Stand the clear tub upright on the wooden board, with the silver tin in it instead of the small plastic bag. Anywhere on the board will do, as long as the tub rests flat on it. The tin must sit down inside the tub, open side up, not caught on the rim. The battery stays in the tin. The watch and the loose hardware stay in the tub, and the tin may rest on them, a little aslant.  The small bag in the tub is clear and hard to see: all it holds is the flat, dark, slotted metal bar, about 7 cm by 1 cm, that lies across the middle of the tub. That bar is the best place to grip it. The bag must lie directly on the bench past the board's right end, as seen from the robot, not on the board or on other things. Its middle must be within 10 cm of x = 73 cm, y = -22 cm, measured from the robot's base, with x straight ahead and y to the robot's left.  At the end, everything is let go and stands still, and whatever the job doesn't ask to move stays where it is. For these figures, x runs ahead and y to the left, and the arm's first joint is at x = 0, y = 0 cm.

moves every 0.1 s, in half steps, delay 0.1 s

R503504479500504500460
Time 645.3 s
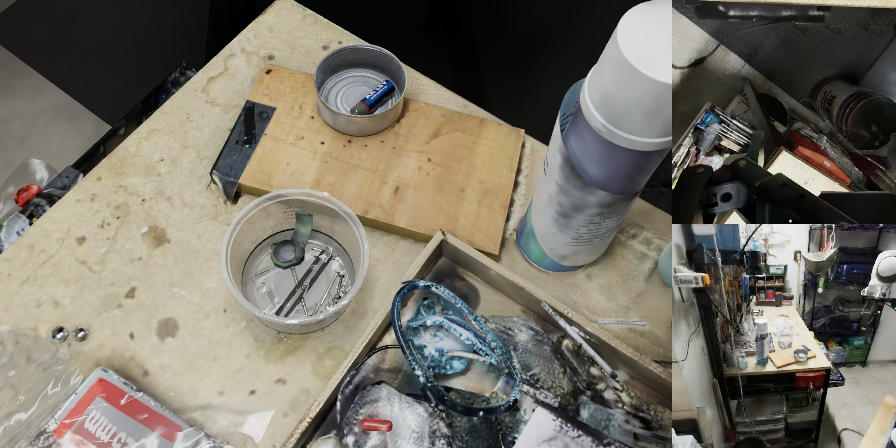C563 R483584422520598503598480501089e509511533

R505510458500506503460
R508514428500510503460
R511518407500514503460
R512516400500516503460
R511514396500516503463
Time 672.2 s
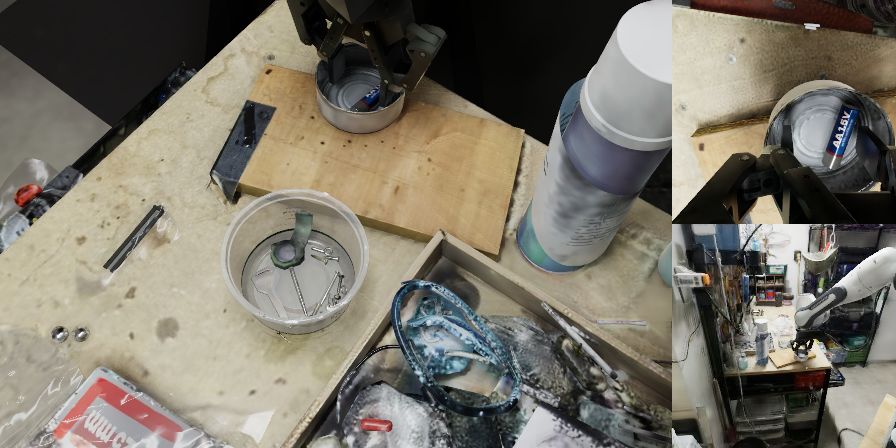C563 R509631351501600500586500449052e515511458

R499494499500500500536
R499494499500500500536
R499494499500500500536
R499496499500500500536
R499496501501500501536
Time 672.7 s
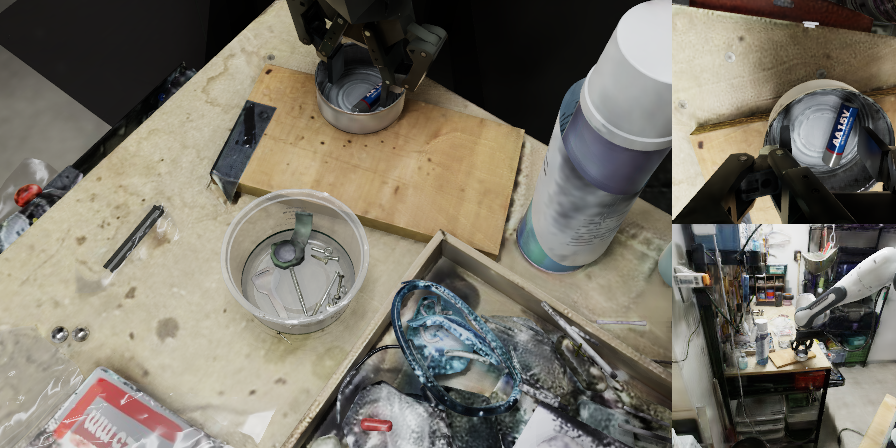C563 R510631351501600500586499449053e515511458

R499498501501500501536
R498500504501500501536
R498480504501500501536
R498460504501500501536
R497422503501500501536
R496392501501500501536
R486388478501500501536
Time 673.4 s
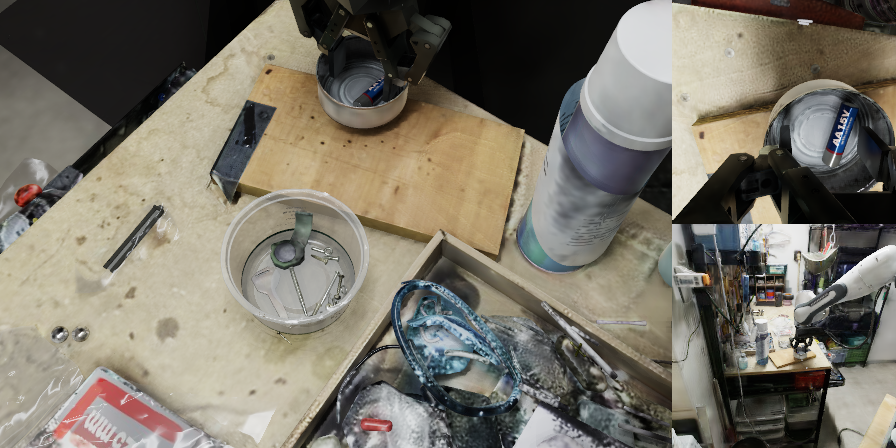C563 R510626350501600500586499449053e514511458

R476398455500500503536
R465436432500500503536
R462472416501500504536
R461500403504500504536
R472514418504500504536
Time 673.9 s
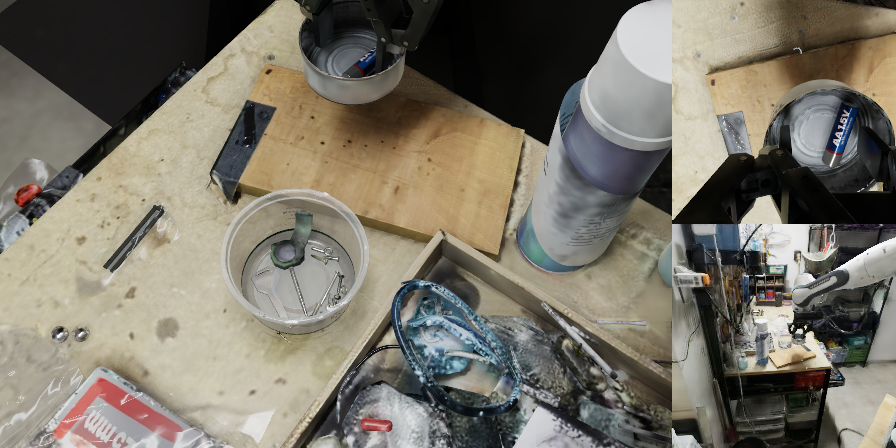C563 R506609341501600499586498449053e513511458

R475516412504500502536
R477512408503500500536
R474504399501500499536
R479502414501500499536
R479504411501498499536
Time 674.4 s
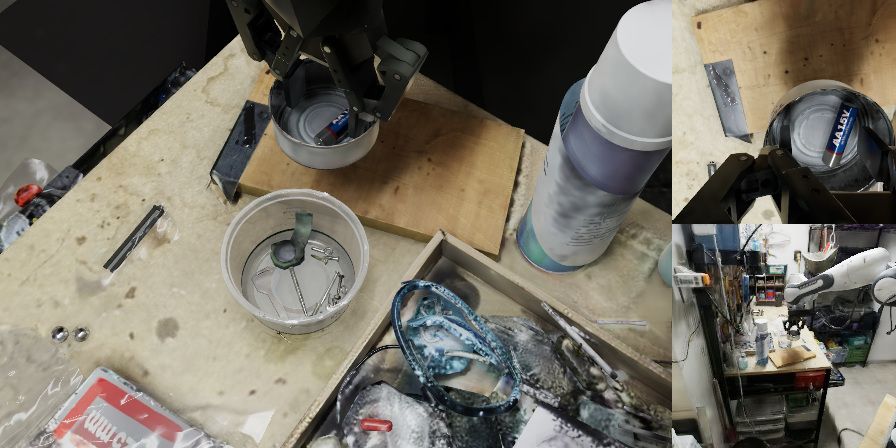C563 R501610327500600500586500449053e513520445

R482504414501498499536
R482504414500498500536
R488504430500500500536
R491510439500500500536
R494512446501500499536
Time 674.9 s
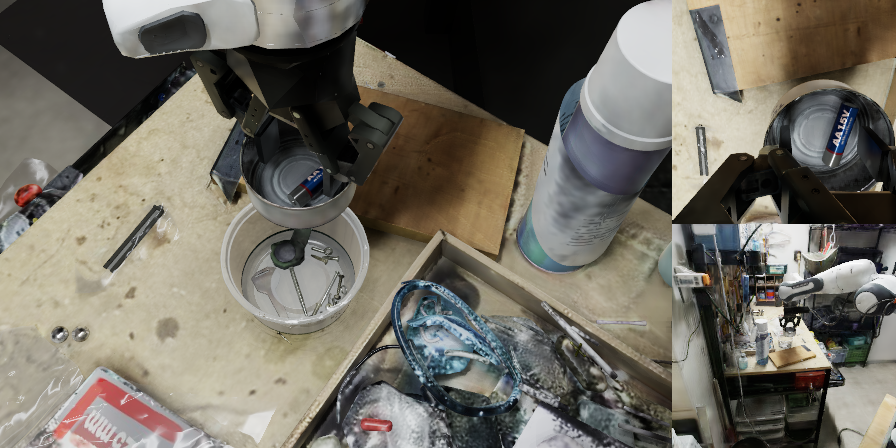C563 R497610315500600500586500449053e511530434

R496512450501500499536
R497512455499500499536
R499512460499498499536
R502510469499498499536
R504510478499498499536
